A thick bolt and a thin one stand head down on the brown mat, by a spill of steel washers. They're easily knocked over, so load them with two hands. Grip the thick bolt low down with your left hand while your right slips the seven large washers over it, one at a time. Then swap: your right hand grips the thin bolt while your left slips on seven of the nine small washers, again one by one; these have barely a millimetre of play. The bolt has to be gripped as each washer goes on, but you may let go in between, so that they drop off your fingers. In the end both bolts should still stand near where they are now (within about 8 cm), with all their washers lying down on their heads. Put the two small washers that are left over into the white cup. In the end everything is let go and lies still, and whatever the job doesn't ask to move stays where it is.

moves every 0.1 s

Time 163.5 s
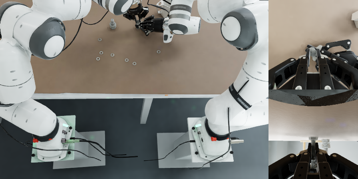C568 R507741442415541533464501407010e595627353 L510733442518597514598481506018e427629347

R500506498
R500506498
R500506498
R500506498 L500501499500500501514
R500506498 L500501499500500501513
R500506498 L500501499500500500513
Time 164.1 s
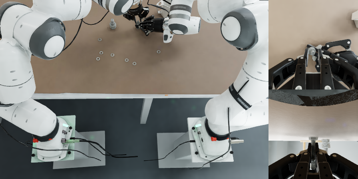C568 R507741442415541533464501407010e595627353 L511733442517597515598482506029e427629347

R500506498 L499501500499500500505
R500506498 L497497501499500500510
R500506498 L497493502499500500510
R500506498 L497481502499500500511
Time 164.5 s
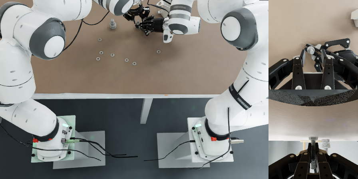C568 R507741442415541533464501407010e595627353 L511733442517597515598482506041e427629346

R500506498 L496470502
R500506498 L488467490498500502500
R500506498 L479470478496500503500
R500506498 L471483467495500504500
